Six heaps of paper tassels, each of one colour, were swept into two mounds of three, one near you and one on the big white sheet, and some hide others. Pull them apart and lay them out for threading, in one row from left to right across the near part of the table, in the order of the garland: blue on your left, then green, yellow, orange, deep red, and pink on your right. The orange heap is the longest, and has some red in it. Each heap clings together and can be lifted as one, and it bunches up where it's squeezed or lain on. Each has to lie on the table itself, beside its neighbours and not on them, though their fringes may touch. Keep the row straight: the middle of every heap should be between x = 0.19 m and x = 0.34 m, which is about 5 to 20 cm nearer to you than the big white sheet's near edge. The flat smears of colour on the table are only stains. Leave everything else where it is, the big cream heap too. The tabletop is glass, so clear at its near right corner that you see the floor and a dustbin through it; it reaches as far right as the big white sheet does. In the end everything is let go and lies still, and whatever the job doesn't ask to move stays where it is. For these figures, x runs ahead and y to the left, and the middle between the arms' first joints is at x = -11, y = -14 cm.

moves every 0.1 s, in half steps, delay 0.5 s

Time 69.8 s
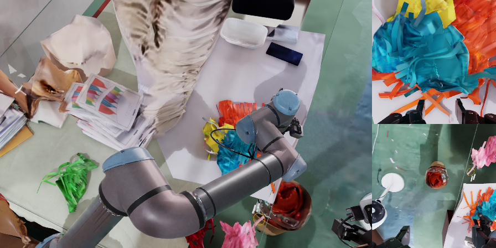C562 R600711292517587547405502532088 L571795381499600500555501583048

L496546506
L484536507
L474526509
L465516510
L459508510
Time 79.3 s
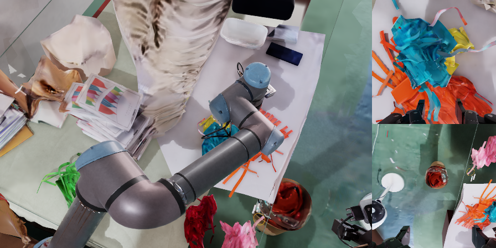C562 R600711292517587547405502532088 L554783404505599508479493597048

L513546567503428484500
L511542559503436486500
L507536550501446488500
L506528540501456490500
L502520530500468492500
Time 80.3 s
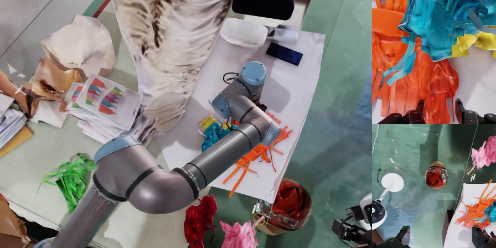C562 R600711292517587547405502532088 L559797423510598517417499555048

hold
hold
hold
hold
hold
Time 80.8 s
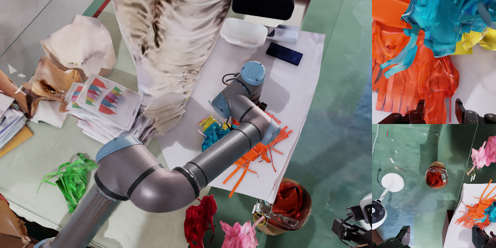C562 R600711292517587547405502532088 L559798425510598517414500551048

L506508504502498500540
L514516509502494500540
L521524515504490500540
L527528517504488498540
L531532518504486498530
L529534517504486498514
L527536517504488498500
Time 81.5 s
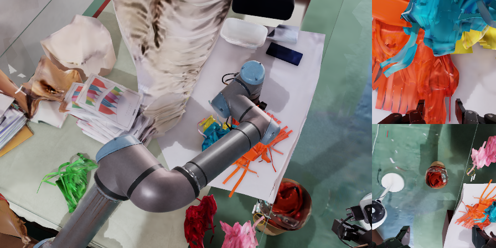C562 R600711292517587547405502532088 L559798425511598518414500550048

L523538517504490498500
L519542515504492500500
L515544513
L511546511
L509548510
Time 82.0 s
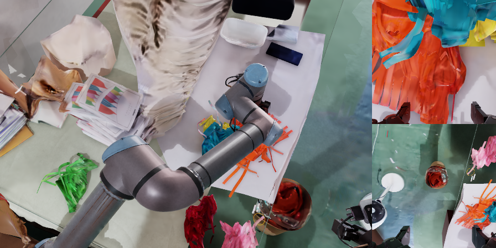C562 R600711292517587547405502532088 L564803429510597521410500544087

L506536506
L506536506
L506534506
L504530506
L502520504500500500489
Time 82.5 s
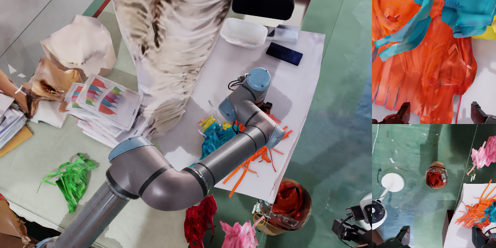C562 R600711292517587547405502532088 L565809430509597522409499541087

L500508502500500500489
L500502500500500500460
L500500500500500500460
L500500500500500500460
L500500500500500500460
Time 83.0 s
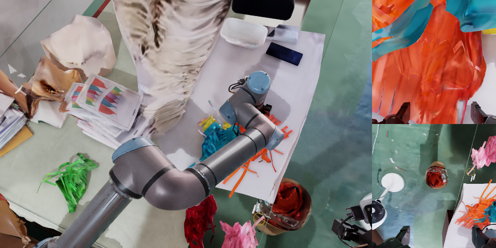C562 R600711292517587547405502532088 L566814431509597522409499541087

L500500500500500500460
L500500498498500500460
L496500496498500500460
L498500498498500500461
L496500500500500500468
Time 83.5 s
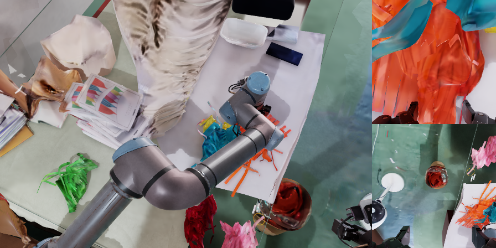C562 R600711292517587547405502532088 L566814432510597522409499541052

L494502500500500502476
L494504500500500502482
L494504500500500502484
L496504498500500502485
L496504498498500502486
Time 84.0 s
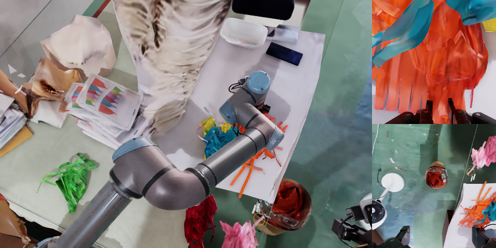C562 R600711292517587547405502532088 L567813432510597522409500541017

L496504498
L496504498
L496504498
L496506498500500502489
L498508496500500502493
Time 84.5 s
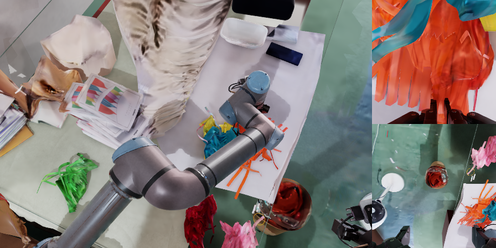C562 R600711292517587547405502532088 L567813432510597523409500541013

L498508496
L498508496
L498508496
L498506496
L498506496
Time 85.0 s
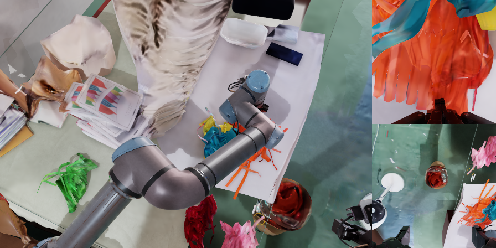C562 R600711292517587547405502532088 L566813432510597522409500541000

L498506496
L498506496
L501506488498496500500
L503506482498492500500
L505504476498488500500
L505504472498486502500
L507504470498486502500
L507504472498486502500
L505504474498488502500
L505504476498490502500
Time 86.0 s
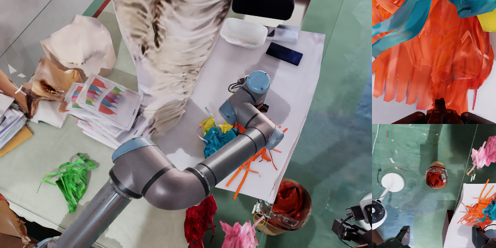C562 R600711292517587547405502532088 L566813432510597523408500539000

L505504476498490500500
L505504478498492500500
L505504480500492500500
L505504482500494500500
L505504484500494502500
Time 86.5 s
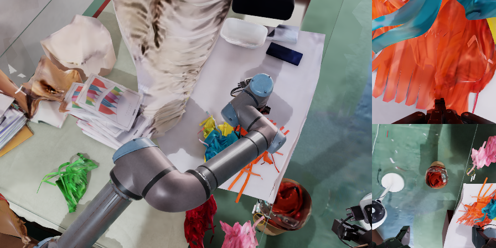C562 R600711292517587547405502532088 L567813429508597523405500533000

L505502484498494502500
L505502484498494502500
L503502484498494502500
L503502486
L503502486500494500500
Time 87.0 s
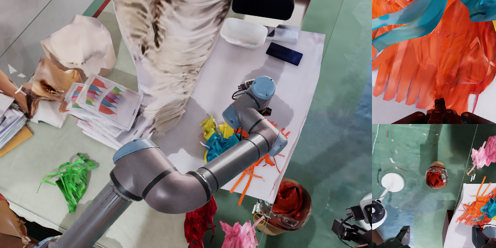C562 R600711292517587547405502532088 L568813427507597524404500529000

L503502486
L503502486
L505502486498496500500
L505502486498494500500
L505500486
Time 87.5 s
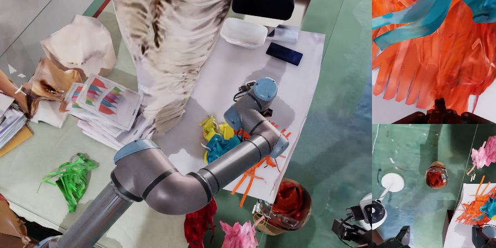C562 R600711292517587547405502532088 L568813425506597524403500526000

L503500488
L502500490
L502502492
L502502494
L500502494
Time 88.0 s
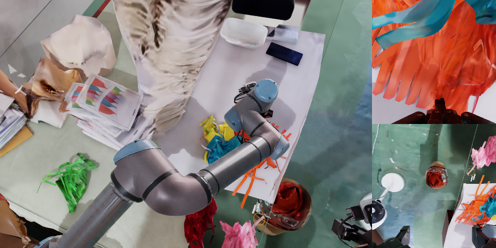C562 R600711292517587547405502532088 L568813424506597524403500523000

L500502494
L500500494
L500500494
L500500494
L500454492
L499406488
L483378471500500502540
L468360456502500500540
L455362440502500500540
L443370429500500500540
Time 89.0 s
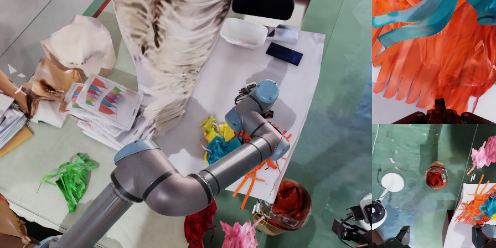C562 R600711292517587547405502532088 L569813423505597523402500522000

L438372423500500500540
L434374421500500500540
L434374419500500500540
L432374418500500500540
L449404437500500500540
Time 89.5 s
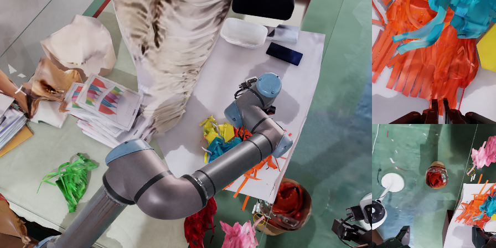C562 R600711292517587547405502532088 L565795418505597523402500522025

L464434456500500500529
L479462475500500500514
L489480487500500500507
L494488494
L498492496
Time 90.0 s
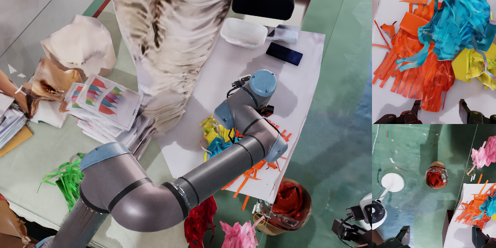C562 R600711292517587547405502532088 L555776406505597523402500522073

L500494496
hold
hold
hold
hold
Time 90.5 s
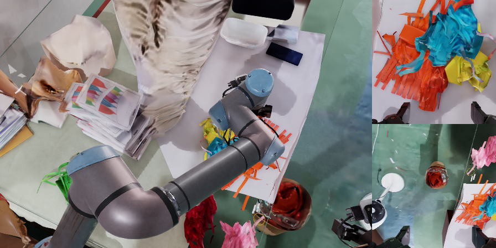C562 R600711292517587547405502532088 L553772403505597523402500522087

hold
L448550507486492503500
L347632510460476506500
L295670506446468507500
L318652503452470508500
L370608497464478504500
L424562496480488503500
L462534498488494501500
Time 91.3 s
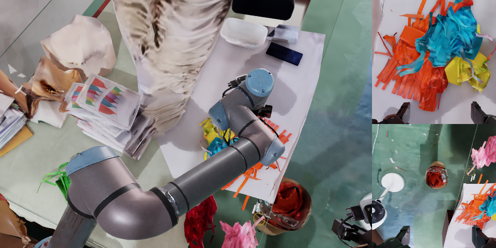C562 R600711292517587547405502532088 L550774403504598521402500521087

L482518499494498502500
L490512499
L496508500
hold
hold
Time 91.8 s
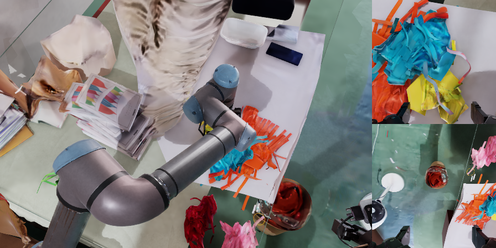C562 R600711292517587547405502532088 L528792404500600501400500508087

hold
L504496500
L504496500
L502496500
hold
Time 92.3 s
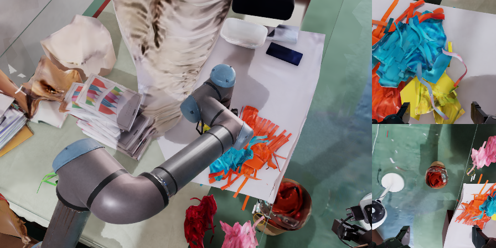C562 R600711292517587547405502532088 L527793403499600499400499508087

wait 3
L500508496500496498500
L500520492
L501532490500494498500
L503540488500492500500
L503544488500492500500
L502548490500492500500
L500554492500494500500
L498556494
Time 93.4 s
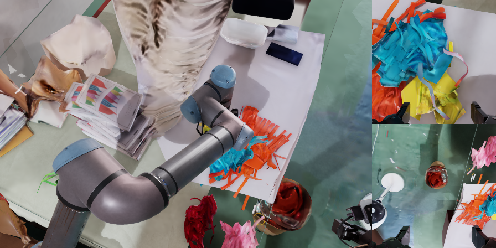C562 R600711292517587547405502532088 L527794403500600500400500507087

L498556496
L498556498
L498556498
L498556498
L498556498
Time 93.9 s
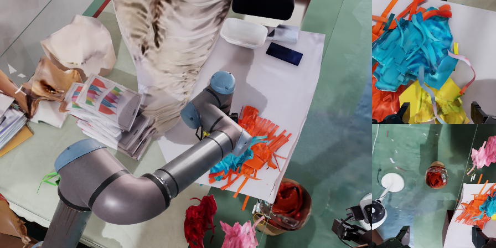C562 R600711292517587547405502532088 L528800402501600500400501503087

L498556498
L498540498498498502489
L498526498498498502489
L498516498498498502460
L498510500500500500460
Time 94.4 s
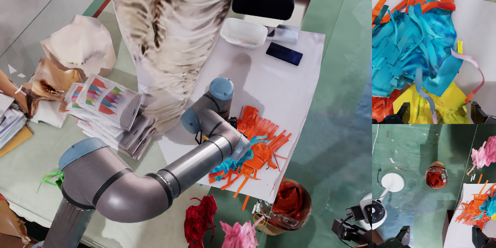C562 R600711292517587547405502532088 L528807402501600501400501503087

L498506500500500500460
L498506500500500500460
L496506498500500502460
L496508498498500502460
L496506498498500502460
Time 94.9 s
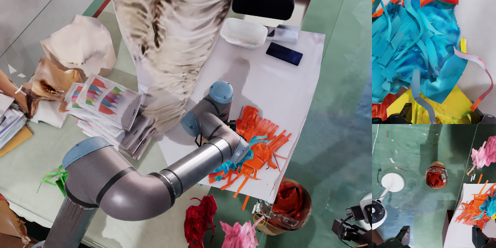C562 R600711292517587547405502532088 L528811402501600500400501502076

L496506498498500502460
L496506498
L496506498
L496506498
L496506498
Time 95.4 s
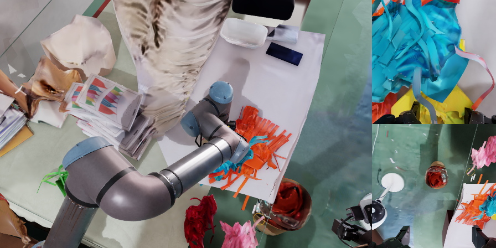C562 R600711292517587547405502532088 L528811402501600501400501502060

L492504508
L487502519
L484500531
L480498539
L478498543
L478496545
L478496545500500500460
L478496545500500500460
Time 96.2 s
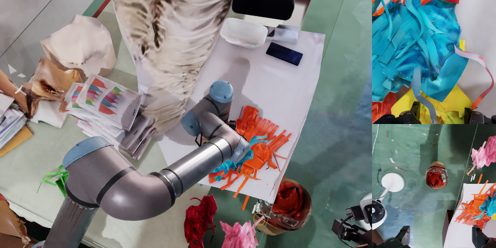C562 R600711292517587547405502532088 L527811403501600500400501502060

L479456527500500500460
L479418511500500500460
L471388479500500500460
L462366452500500500460
L453360432500500500460
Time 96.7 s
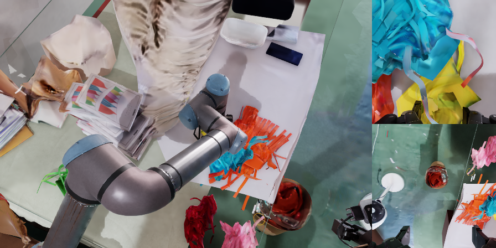C562 R600711292517587547405502532088 L525810409501600500400501502056

L444362415500500500460
L443364407500500500460
L439364403
L439366401
L439366401
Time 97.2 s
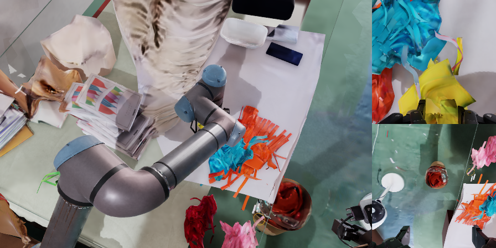C562 R600711292517587547405502532088 L520797408500600500400500502046

L437366401
L437366401
L452398423
L467430448
L482460469
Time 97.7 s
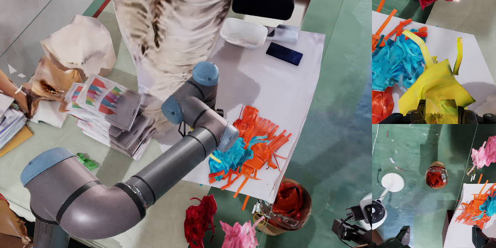C562 R600711292517587547405502532088 L512777394500600500400500502046

L491480484
L496490492
L498494496
L498496498
hold
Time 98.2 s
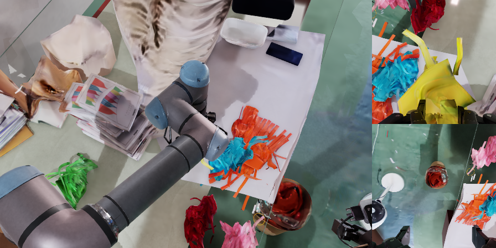C562 R600711292517587547405502532088 L504761382500600500400500502045

hold
hold
hold
hold
L490504501
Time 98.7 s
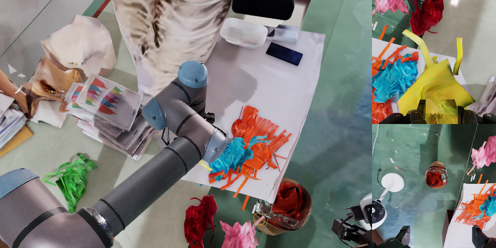C562 R600711292517587547405502532088 L504760381500600500400500502045

L458512498500502500490
L410526490500506500490
L355542477500510500490
L302560458500514500490
L261578436500518500490
L305564444500514500490
L288576423500516500490
L281586403500518500490
L324570419500514500490
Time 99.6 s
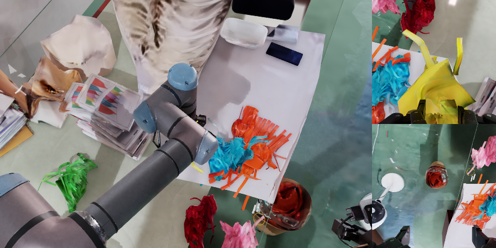C562 R600711292517587547405502532088 L492763380500600500400500505045

L315580401500516500490
L319584387500516500490
L322590377500516500490
L340584380500514500490
L377568402500512500490
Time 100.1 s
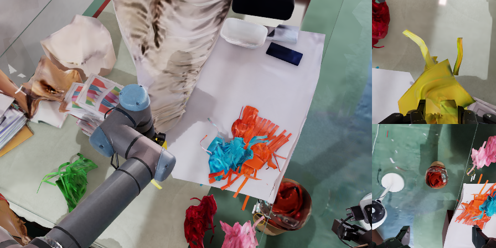C562 R600711292517587547405502532088 L459775369500600500401500514045

L419546432500508500490
L452528460
L475514479
L489506489
L494502496
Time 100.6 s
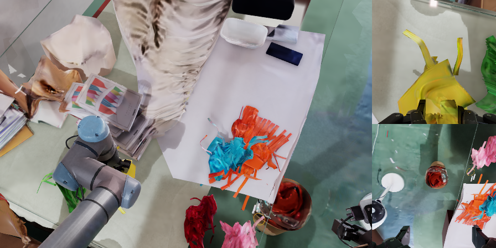C562 R600711292517587547405502532088 L433787352500600499402500522045

hold
hold
hold
hold
hold
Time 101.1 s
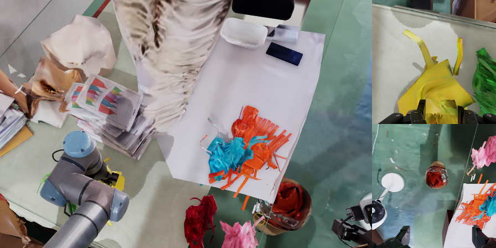C562 R600711292517587547405502532088 L428790347500600499403501524045

L500512500
L500524500
L500536500
L500538500
L500542500
L500544500500498502490
L500546500
L500540500
L502542500
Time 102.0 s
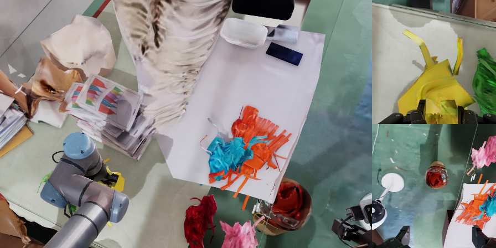C562 R600711292517587547405502532088 L427793347500600500403501524045

L502544500
L500546500
L500542498
L500542498
L500544498
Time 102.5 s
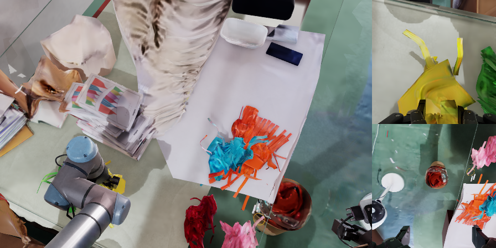C562 R600711292517587547405502532088 L427799347500600500403500523045

L500546498
L500542500
L500530500500500500525
L500520500500500500525
L500512498500500500525
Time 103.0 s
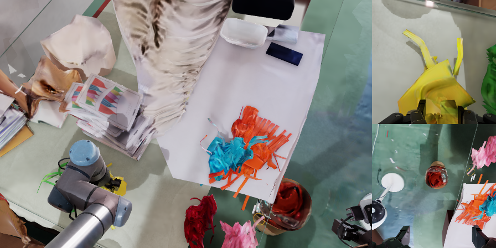C562 R600711292517587547405502532088 L427805347500600500403500523045

L500508496500500502525
L500508496498500502525
L502504498500500500510
L502502498
hold
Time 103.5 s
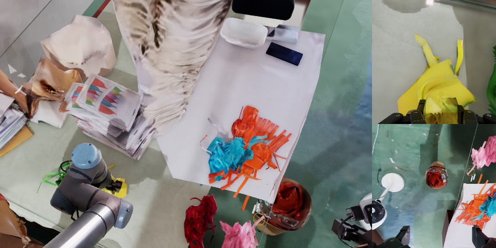C562 R600711292517587547405502532088 L428809348500600501403500523046

hold
hold
hold
hold
hold
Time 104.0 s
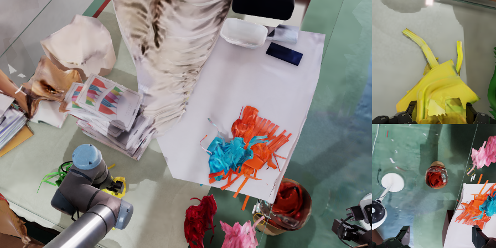C562 R600711292517587547405502532088 L427810347499600500403499523070

L498452502
L498404502
L518384507500500500517
L537378512500500500517
L557384515500500500517
L569392517500500500517
L557420513500500500508
L540446510
L524468505
